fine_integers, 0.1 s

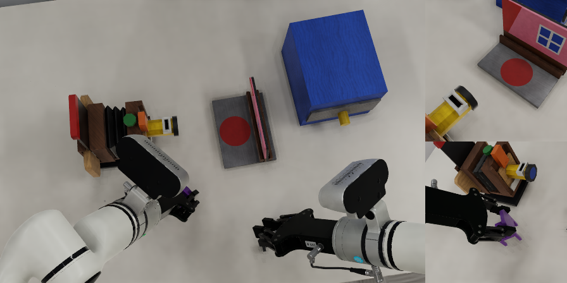R 233 -67 131, 26 63 -73, 46 -74 -48, 16. L 319 52 87, 33 -38 -87, -77 -64 -1, 36. Camera 168 24 921, 26 -4 -97, -14 -99 0
23294,-6700,13113,-24122,-4934,-5400,1619,31896,5198,8698,25731,-12170,6961,3580

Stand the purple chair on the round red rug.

23296,-6703,13110,-24125,-4929,-5397,1566,33976,2991,9149,24915,-13324,7075,1940
